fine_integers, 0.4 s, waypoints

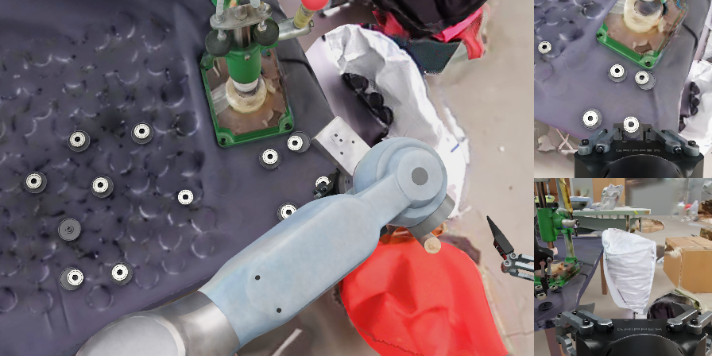R 412 -210 110, 95 14 -29, 15 -99 0, 103. L 526 20 40, 27 13 -95, 45 -89 0, 21. Camera 291 183 1215, 22 -7 -97, -31 -95 0
41211,-21037,11006,-24492,-1806,-18143,10340,52570,1963,4026,-29605,-7032,-4509,2149

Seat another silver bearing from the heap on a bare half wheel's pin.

41211,-21037,11006,-24492,-1806,-18142,10340,52381,1375,2974,-29738,-6621,-4526,1752
